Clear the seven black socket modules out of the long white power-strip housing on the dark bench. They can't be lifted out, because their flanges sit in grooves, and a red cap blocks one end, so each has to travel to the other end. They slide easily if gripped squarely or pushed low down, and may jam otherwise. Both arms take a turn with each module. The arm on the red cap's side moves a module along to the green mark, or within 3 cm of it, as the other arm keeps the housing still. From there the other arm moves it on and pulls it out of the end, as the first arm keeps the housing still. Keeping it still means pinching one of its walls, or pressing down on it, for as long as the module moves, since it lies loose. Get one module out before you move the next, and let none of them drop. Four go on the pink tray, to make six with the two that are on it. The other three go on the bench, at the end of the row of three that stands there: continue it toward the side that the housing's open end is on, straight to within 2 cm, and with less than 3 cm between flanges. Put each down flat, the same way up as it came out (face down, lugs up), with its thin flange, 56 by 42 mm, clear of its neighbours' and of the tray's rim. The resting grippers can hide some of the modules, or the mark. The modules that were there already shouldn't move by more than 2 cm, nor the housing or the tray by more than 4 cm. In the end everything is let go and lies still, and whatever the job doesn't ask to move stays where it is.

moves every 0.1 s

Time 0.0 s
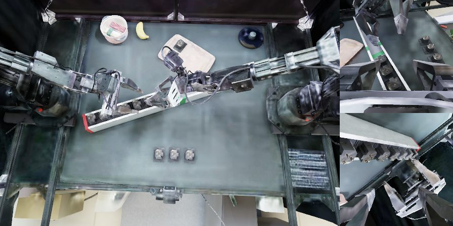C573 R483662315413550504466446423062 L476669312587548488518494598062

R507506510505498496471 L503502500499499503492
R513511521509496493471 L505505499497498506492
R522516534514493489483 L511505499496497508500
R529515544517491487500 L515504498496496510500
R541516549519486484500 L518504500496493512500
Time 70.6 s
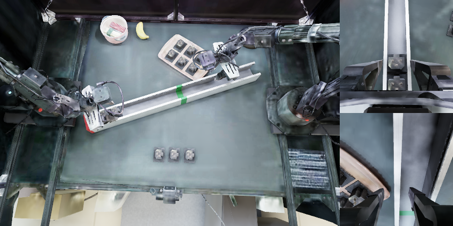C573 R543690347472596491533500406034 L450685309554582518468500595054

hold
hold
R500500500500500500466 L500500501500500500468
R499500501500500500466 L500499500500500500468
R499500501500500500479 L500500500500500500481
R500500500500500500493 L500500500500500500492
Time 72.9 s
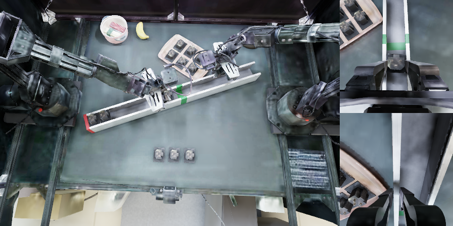C573 R543690347472596490533500406008 L501686326553583518470498595032

L547493519498498498490
L536494514499498498490
L528493511499498497490
L517493507499498497490
L510493505
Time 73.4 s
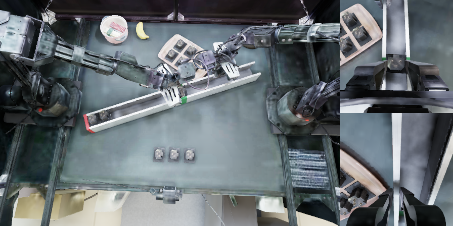C573 R543690347472596490533500406008 L512686330553583518469498595031

R500500499500500500519 L506494504499499498519
R500500500500500500519 L505493504499499498519
R499499500500500501514 L505492504499499498513
L506489504500499497500
L506490504500499497500
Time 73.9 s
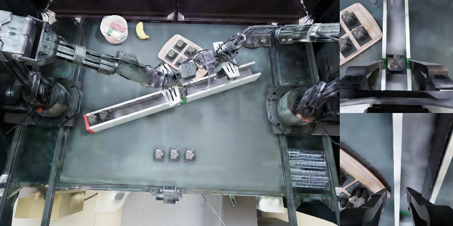C573 R543690347472596490533500406025 L513687330552583518469499595049

L504493502
L502494501
R498492497500500500527 L493495498
R496484493500499500527 L484495494
R483482483500499500516 L466499489
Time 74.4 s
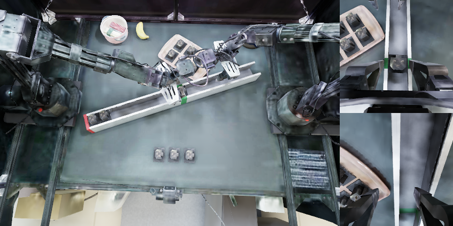C573 R543689347472596490532500405049 L512685331554582519467500594049

R471486473 L453503484
R460492465 L446504485501503501478
R455497464 L443505489501503501478
R450500470 L445508493501503502488
R447501474 L448511494501502502500
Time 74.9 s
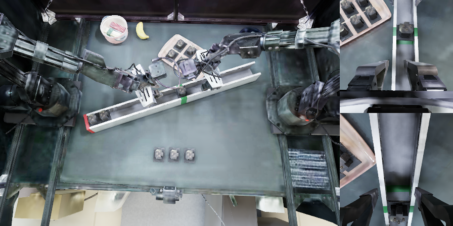C573 R524685335472596490532499405052 L490684328555581519466501594028

R455501481 L462519493501502502500
R464501484 L474525492501503502500
R480500491 L485521493501504503500
R490499495 L490516495501504504500
R496499496 L492513496501502504500
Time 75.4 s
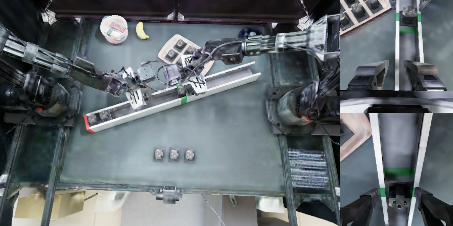C573 R513686331472596490533500406052 L483687327556581518467502594028

R497498497 L491513496501502504500
R498498497 L492512497501502504500
R498498497 L491512496500502504500
R499499496 L494509496500501503500
R498499498 L497505498
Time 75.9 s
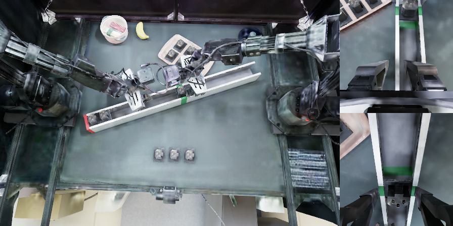C573 R513686330472596490533500406052 L482690327554582518468500595028

L498503499
L498501500
hold
hold
R500500500500500500472 L501499500500500500472
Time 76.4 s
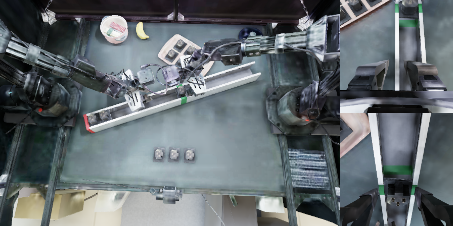C573 R513686330472596490533500406052 L481690327554582518468500595028

R500500500500500500472 L501499500500500500472
R500500500500500500483 L500500500500500500485
R500500500500501500493 L501499500500500500493
R500500500500500500493 L501500501501500500493
R500499500500500500493 L500500500500500500493
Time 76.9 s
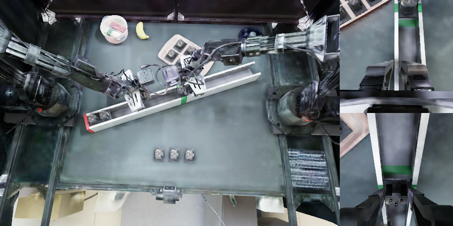C573 R513686330472596490533500406031 L481690326554582518468500595008

R509500504
R517500506
R537500512
R552500519
R563500523
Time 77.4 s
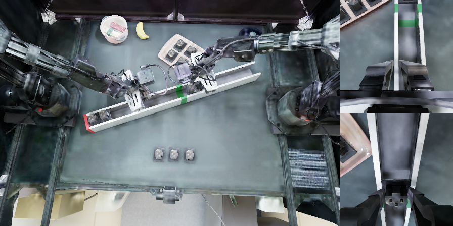C573 R525686334472596490535500406031 L481690326554582518468500595008

R566500524
R568501523
R568501522
R568500522
R568501522
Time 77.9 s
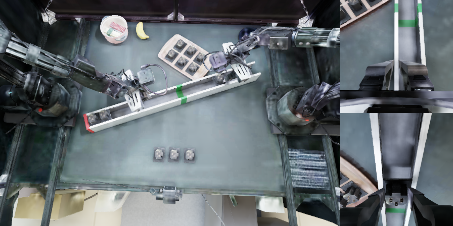C573 R553685344472596490535501407032 L481690326554582518468500595008

R568501521
R569502521499503500490
R568503519
R568503518498503499490
R565503517498502499490
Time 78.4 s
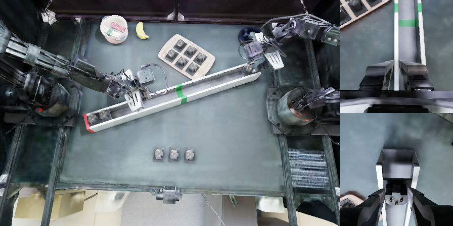C573 R581684354472596492535502406031 L481690327554582518468500595008

R562504515497502499490
R549504509497502499490
R536504505497502499490
R519504500496501500490
R508503497497500500490
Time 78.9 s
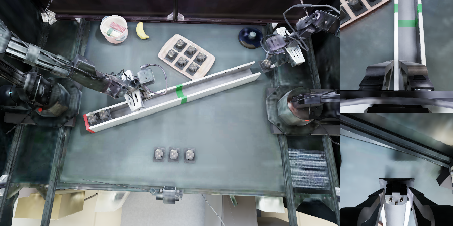C573 R598685358472596492533501406031 L481690327554582518468500595008

R506495488
R507487479
R502482466497502500490 L500500500500500500527
R496482454496504500490 L501499500500500500527
R473490447496505500490 L500499501500500500520
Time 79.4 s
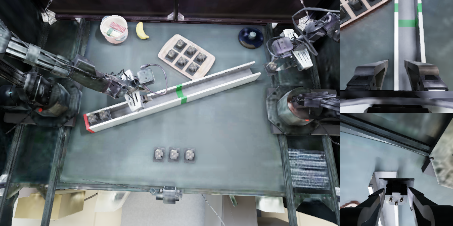C573 R597676349472596494528503404031 L481690326553583518468500595032

R452499445496505500490 L501500501
R440505443496504500490 L501492500500500500521
R437506443497503500490 L502484499501500499521
R441508441498503499490 L503480493500500499512
R444509440499504499490 L505480485
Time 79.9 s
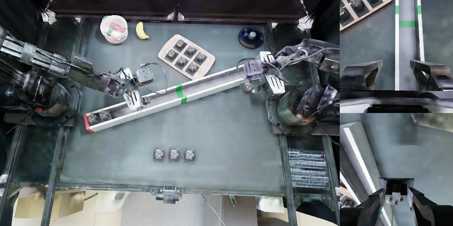C573 R571676326470595495516500401031 L480687326552583519468499595054

R447509437500504499490 L499487478
R450510436501504499490 L493492475
R455511433501504499490 L478496477
R458512431502504500490 L463499480
R460513430502505500490 L453500482
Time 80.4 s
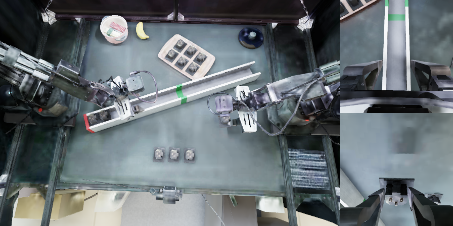C573 R549680297470595498504499400031 L472684316554582518467501595054

R460512429502504500490 L448501482
R463515435502503500490 L446502482
R465517440502503501490 L445504482
R476528460 L448504484
R486537477 L451504485
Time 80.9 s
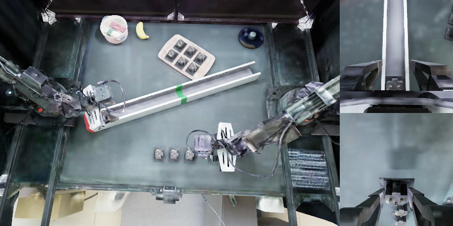C573 R535689272470595501498500400031 L449684308555582517468502595054

R493533492 L462504489
R497525498 L471504494
R500515501 L483504499
R503509502 L492504502
R504505503 L497503503
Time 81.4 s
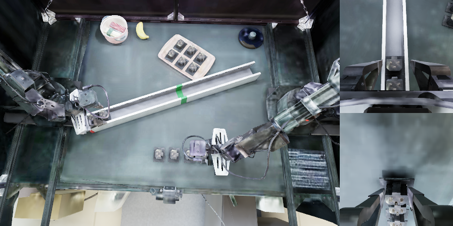C573 R533696270469595501498500400031 L441684305555582516469502595054

R504504503 L497504503
R505505504 L497504503
R504504503 L498504503
R504503503 L498503502
R502502501 L499502502
